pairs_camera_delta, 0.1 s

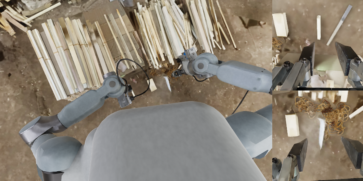R 234 -100 1055, -21 5 98, 91 -37 21, 57. L -52 11 1043, 14 9 99, -90 42 9, 32. Camera 1206, 0 -15 -99

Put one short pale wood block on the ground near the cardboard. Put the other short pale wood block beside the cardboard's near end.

R: position x=-1 y=+0 z=-1 rotation rx=+0.2 ry=+0.0 rz=-0.1 grip=-1 | L: position x=+0 y=-1 z=-1 rotation rx=+0.1 ry=+0.2 rz=-0.1 grip=+1
